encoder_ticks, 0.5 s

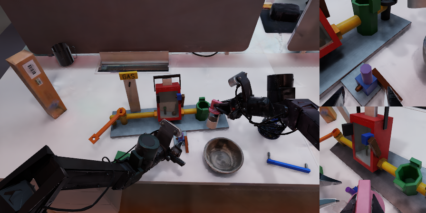R joints 2 96 75 -21 -49 -15, 432 -145 188, 43 78 -46, 74 -59 -33, 12. L joints -43 104 45 35 -5 -1, 367 -11 71, 72 -56 -42, -61 -79 0, 35. Camera 0 1 707, 63 7 -77, 6 -100 -4
2067,3145,2904,1811,1487,1880,12,1560,3231,2557,2448,1995,2042,35

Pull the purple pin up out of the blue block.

2001,3018,2728,1585,1447,2043,0,1560,3231,2556,2448,1995,2042,36
